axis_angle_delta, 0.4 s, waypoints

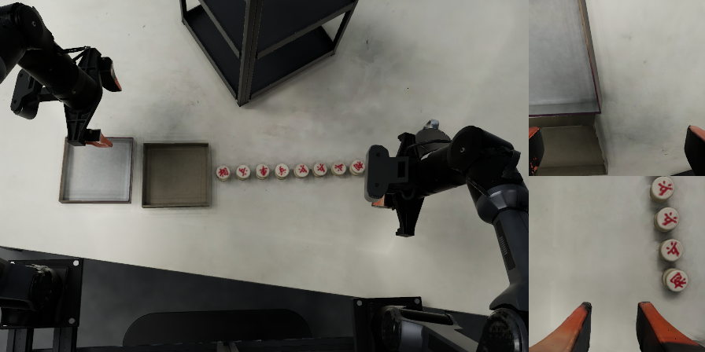R 217 -243 108, -2 25 -97, 100 0 -2, 35. L 301 235 84, 0 -31 -95, 100 5 -1, 100. Camera -2 0 858, 28 -6 -96, 11 -99 9

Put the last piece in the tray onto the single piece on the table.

right position: -1.0 -0.2 0.7; rotation: 0.55 -0.02 -0.83 1.9; gripper: 3.6
left position: 0.4 0.1 0.5; rotation: -0.13 -0.53 -0.83 0.7
